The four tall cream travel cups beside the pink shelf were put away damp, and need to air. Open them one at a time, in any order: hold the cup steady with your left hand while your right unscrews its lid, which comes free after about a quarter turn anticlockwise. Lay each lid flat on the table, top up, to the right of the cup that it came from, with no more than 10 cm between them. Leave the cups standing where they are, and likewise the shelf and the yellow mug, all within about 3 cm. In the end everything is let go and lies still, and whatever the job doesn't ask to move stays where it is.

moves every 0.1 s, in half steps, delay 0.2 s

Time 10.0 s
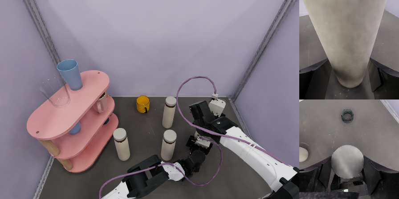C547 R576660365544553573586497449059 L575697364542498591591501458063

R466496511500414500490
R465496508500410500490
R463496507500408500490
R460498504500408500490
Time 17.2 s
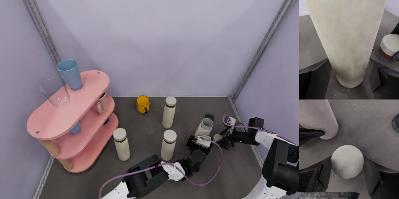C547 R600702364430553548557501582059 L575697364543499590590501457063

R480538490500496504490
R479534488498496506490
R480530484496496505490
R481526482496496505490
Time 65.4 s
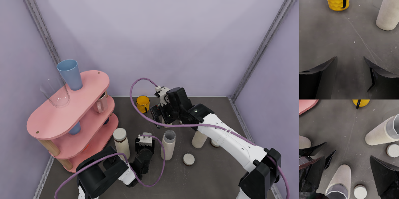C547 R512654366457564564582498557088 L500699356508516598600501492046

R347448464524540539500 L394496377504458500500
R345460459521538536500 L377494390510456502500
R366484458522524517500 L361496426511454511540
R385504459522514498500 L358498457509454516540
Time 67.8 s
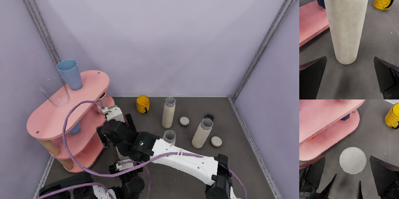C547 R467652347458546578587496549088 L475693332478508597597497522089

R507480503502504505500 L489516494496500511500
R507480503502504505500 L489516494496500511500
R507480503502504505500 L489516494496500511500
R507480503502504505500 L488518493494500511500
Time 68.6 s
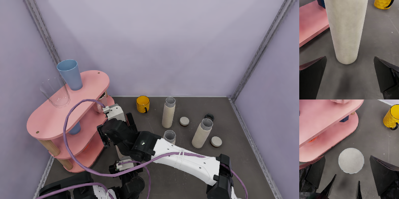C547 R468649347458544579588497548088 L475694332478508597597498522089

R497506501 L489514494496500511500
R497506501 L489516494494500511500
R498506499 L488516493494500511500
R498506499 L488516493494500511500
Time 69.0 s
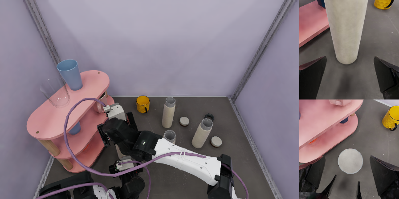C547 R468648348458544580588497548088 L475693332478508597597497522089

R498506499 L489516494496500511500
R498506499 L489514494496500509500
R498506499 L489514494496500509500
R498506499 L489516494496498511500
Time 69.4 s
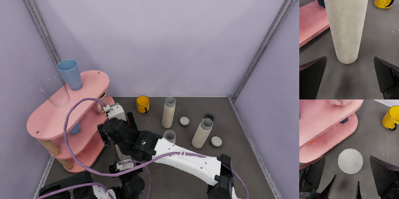C547 R468648348459544580588497547088 L475693332478508597597497522089

R498506499 L488518493494500511500
R498506499 L488518493493500512500
R499520502 L482524513495494513500
R500532504 L477530532498488512500
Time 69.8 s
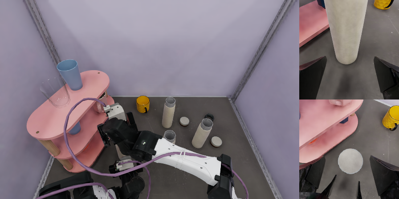C547 R468648348459544580588497547088 L475693332478508597597497522089

R502542505499502497500 L474532546498484512500
R504544506 L484524548501488509500
R502534505500504500500 L496508544504492501500
R501522503 L502502529
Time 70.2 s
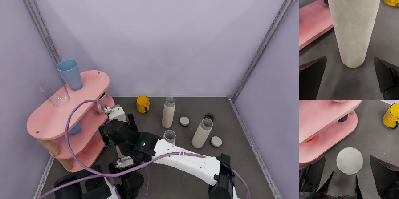C547 R469653348460545580588496547088 L471698338470509595595503530089

R501516503 L500504523501498503500
R501510503 L499506519500498504500
R503514503 L497512520498496506500
R504518501 L497516520497496507500
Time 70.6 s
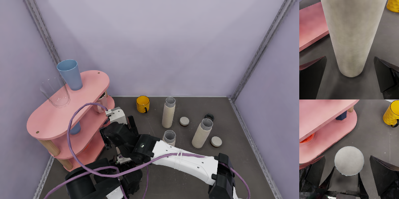C547 R469655349460544580589497546088 L471698342467506594594499533089

R503518503 L496514518497496507500
R504518501500502500500 L496516518497496507500
R504514501 L495516513497498507500
R504512501 L496514509497500507500
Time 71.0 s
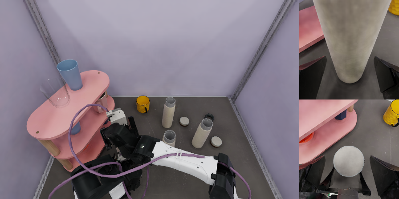C547 R469657349460544581589497545088 L470699345464506593593499536089

R504508501 L499512504495500507500
R504506501 L501510503495502507500
R504508500 L502510501495500507500
R504508500 L500510500495500507500
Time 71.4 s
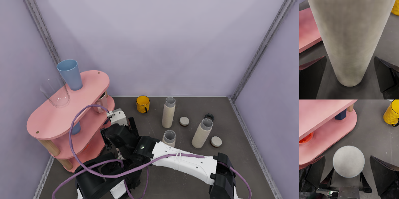C547 R469658349460544581589497545088 L470699346464505593593499536089

R503506499 L498512499495500507500
R501504498 L498512499495500507500
R503504499 L498512499495500507500
R503504499 L498512499495500507500
R501504498 L498512499495500507500
R503504499 L498512499495500507500
R503506499 L498512499495500507500
R501504498 L499510497495500507500
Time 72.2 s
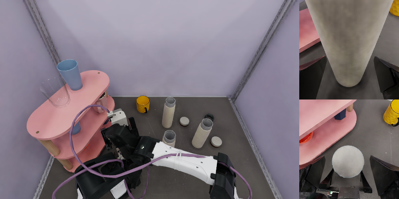C547 R469658349461544581589497545088 L470699346464505593593499536089

R503504499 L499506497
R503506499 L498504499
R503504499 L498504499
R503504499 L499504497
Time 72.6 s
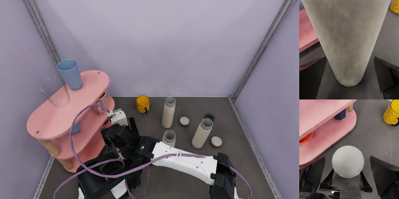C547 R469658349461543581589497545088 L470700346464506593593501536089

R501506498 L499504497
R503506499 L499504497
R503506499 L497504497
R503504499 L497504497
R503506499 L497504497
R503506499 L499504497
R503506499 L499504497
R503506499 L499504497
R503506499499500497460 L499502497499500502460
R503504499499500497460 L499502497499500502460
R501504498499500497467 L498502499499500502467
R501504498499500497487 L499502497499500502483
R501504498499500497487 L499502497499500502483
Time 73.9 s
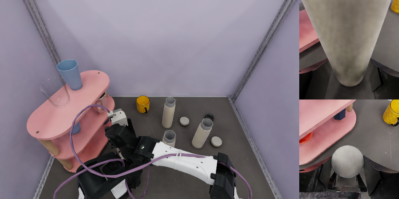C547 R469658349461544581590497544059 L470700346464506593593502536063

R501504498499500497487 L499502497499500502483
R495496496500486500490
R492490493501472503490
R489488489501450503490
R482488485504432501490
R479488482504420500490
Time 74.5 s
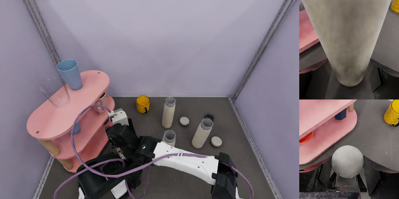C547 R470658349456543579587499549059 L470700346464505593593503536063

R477488476504414500490 L496504499
R479490475504410500490 L496504499
R481492471504410500490 L496504499
R481506471503408497490 L498504499
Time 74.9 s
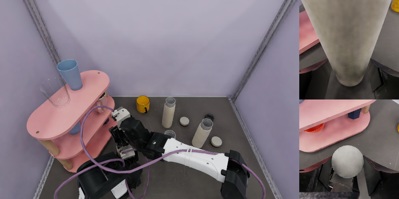C547 R470658349433544560567500574059 L470700346464505593593504536063

R481518471500408496490 L498504499
R486518469498408495490 L499502497
R488518470497410497490 L496504499
R490518469496410499490 L496504499
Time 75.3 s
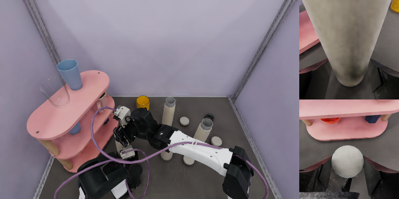C547 R469658348416544532536500593059 L471700346464505593593504536063

R495520468494410500490 L496504499
R497520467494412500490 L496504499
R503520465492416499490 L496504499
R504520467491428501490 L496502499
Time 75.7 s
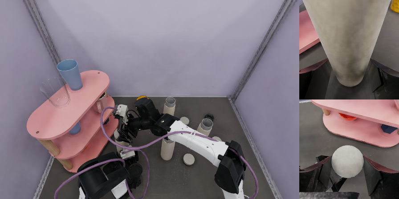C547 R469658348411545501501501600059 L471700346464505593593503536063

R504522472491442501490 L496502499
R503512480494460504490 L496502499
R499496487496476509490 L496502499
R499470485496484516490 L496502499
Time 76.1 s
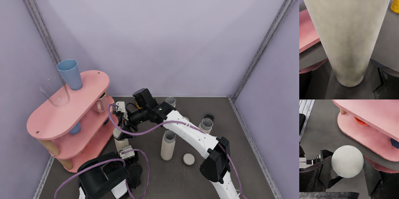C547 R469655347412543479477500597059 L470700346464505593593502536063

R503444482494486521490 L496502499
R503426482494486528490 L496502499
R505410481493488529490 L498502499
R505404481495488530490 L498504499
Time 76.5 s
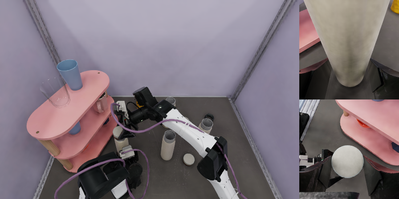C547 R469655347412541476475501597059 L470700346464505593593502536063

R508400479500486530490 L498502499
R508402478502486529490 L496502499
R508402478504484529490 L496502499
R505412481504486525490 L499502497
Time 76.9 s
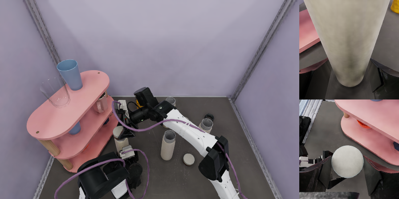C547 R469655347411539476476504597059 L470700346464505593593502536063

R502426484503488520490 L498502499
R498456482501490513490
R492478482499488508490
R493484480497488507490
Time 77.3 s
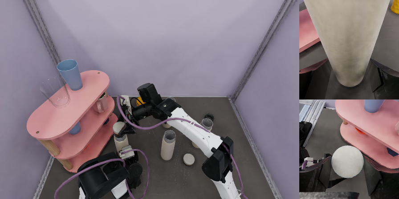C547 R470646348408533477476499597059 L470700346463505593593501537063

R494486481497488507490
R494486481497488507490
R493486480497488507490
R493486478497488507490
R495488479495488507490
R495488479495488507490
R495490479496488505490
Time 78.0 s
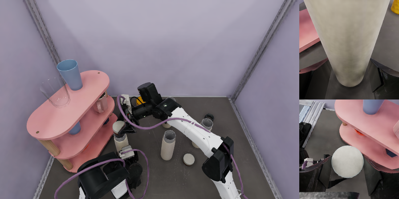C547 R469646348408532478476498597059 L470700346463505593593501537063

R495490479496488505490
R495490479496488505490
R495488479496488505490
R495488479496488505490
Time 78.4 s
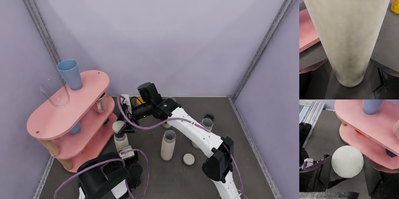C547 R469646348408532478476499597059 L470700346464505593593501536063

R495490479496488505490
R495488479496488505490
R495490479496488505490
R495488479498488506490
R495488479496488505490
R495488479496488505490
R495488479496488505490
R495488479496488505490
R495488479496488505490
R494492481496488505490
R497500484497490503490
R497510490496494500490
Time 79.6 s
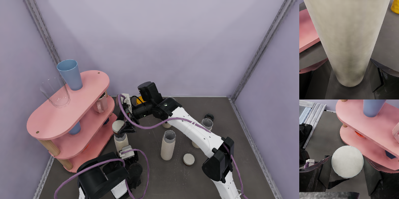C547 R469643347408530476474498597059 L470700346464505593593501536063

R498516495
R499516497
R499516497
R497516497
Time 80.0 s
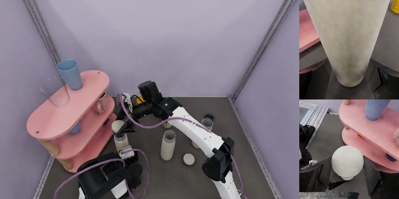C547 R469642346408529474472498596059 L470700346464505593593501536063

R497516497 L499502497497500501527
R497516497 L499502497497500501527
R499516497 L498500499500500500524
R499516497 L507486505507500492500
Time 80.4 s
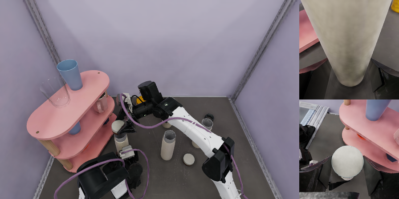C547 R469642346408529474472498596059 L469702346464507593593508536087

R499516497 L512480507511500487500
R499516497 L512478507512500485500
R499516497 L512478507512500485500
R505512498499502497490 L512478496509500486500
R510510497500508494490 L509478486509500488500
R524502492500512494490 L514472463507506488500
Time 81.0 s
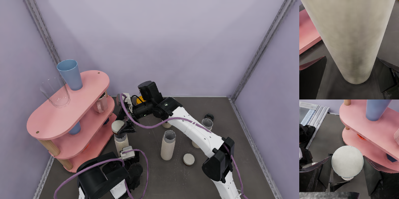C547 R469642346408529474472498596059 L468703345464509593593511535088

R537482488504516495490 L520466441507508488500
R553468479507522494490 L526460431507512488500
R560462476509528493490 L526458431507510488500
R567482476507538486490 L510466444504506489500
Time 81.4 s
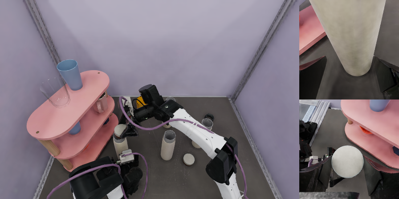C547 R474645343409534476476503597059 L469701338470511595595512528089

R570506479505548481490 L496472454500504489500
R560538488503556475490 L483484466495504490500
R548558497502560473490 L477492470489504489500
R532572512503562475490 L468498471489502489500
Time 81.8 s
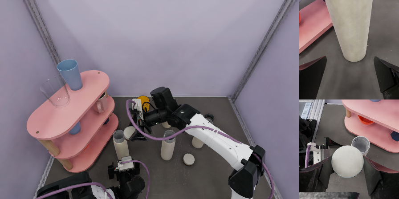C547 R486643337409541492493503600059 L470697330476513596597510523089

R523580524503566475490 L462500471486500491500
R517582530506568479490 L456502470488498491500
R514578531506568483490 L456504470488496491500
R512582537510578491490 L467502479495496490500
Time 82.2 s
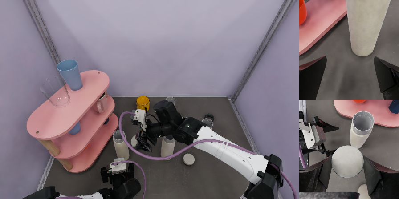C547 R490655334417555513518504598059 L464696326478521595598508520089

R512584543510590495490 L482498487500496489500
R509604550515598501490 L496496494502498490500
R507618554517604506490 L504490501504498489500
R512624564522604517490 L512480507509496486500
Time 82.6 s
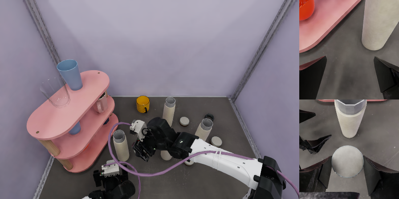C547 R492671334431562537548500588059 L458697322477526594597509521089

R518630571526604522490 L517470513514494486500
R522620566528590523490 L518468513514496486500
R521596559531576525490 L520468514516496487500
R514564548528556523490 L520466514516496485500
